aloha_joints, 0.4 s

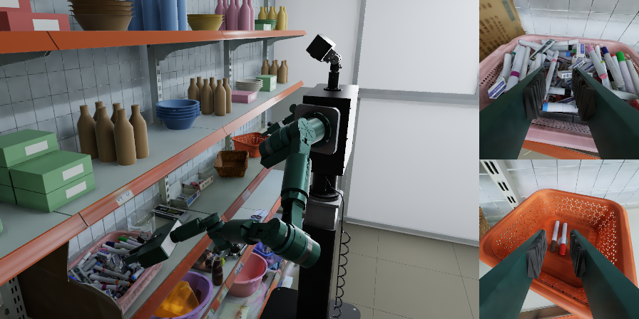R joints 104 -68 -27 -102 -148 -85 147, 458 -749 133, 81 -10 -58, -12 -99 -1, 28. L joints 126 37 -86 -110 29 41 -96, 419 670 131, 84 17 -51, 21 -98 1, 29. Camera -225 1396 779, 35 -87 -34, -93 -37 0
[2.201, 0.649, -1.497, -1.919, 0.513, 0.722, -1.671, 0.36, 1.822, -1.190, -0.471, -1.784, -2.581, -1.478, 2.560, 0.35]

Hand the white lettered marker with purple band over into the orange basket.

[2.261, 0.641, -1.563, -1.900, 0.491, 0.694, -1.685, 0.34, 1.822, -1.190, -0.471, -1.784, -2.581, -1.478, 2.560, 0.35]
